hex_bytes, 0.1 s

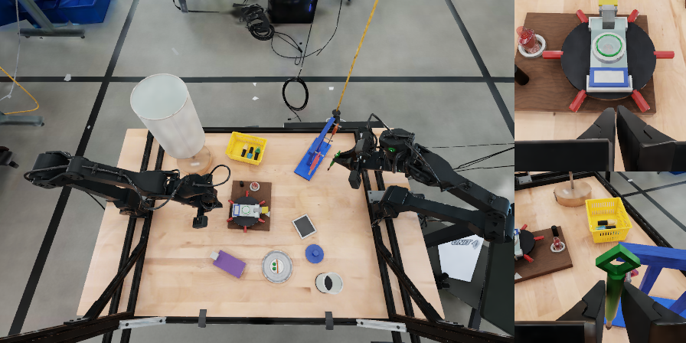R 254 702 365, -78 52 35, 41 -1 91, 9. L -138 830 246, 65 76 -3, -3 -1 -100, 0. Camera 932, -1 91 41, 100 1 0

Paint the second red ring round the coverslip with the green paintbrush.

8527878678398037E2FFF800800800800800800FFF
